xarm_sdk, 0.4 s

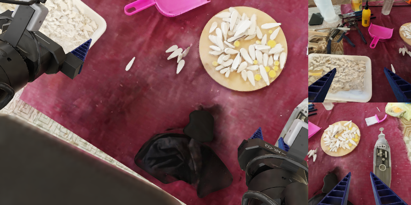R 319 -212 92, 68 12 -73, 2 -99 -14, 43. L 342 217 108, 81 -13 -58, -17 -99 -1, 103. Camera 151 -57 876, 17 8 -98, 43 -90 0
right.set_servo_cartesian([319.4, -212.3, 92.4, -168.7, -42.3, -6.3])
right.set_gripper_position(352)
left.set_servo_cartesian([342.2, 217.1, 107.9, -179.1, -54.7, -10.5])
left.set_gripper_position(850)

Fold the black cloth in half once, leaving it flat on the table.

right.set_servo_cartesian([296.0, -204.4, 78.6, -163.9, -27.9, -14.7])
right.set_gripper_position(243)
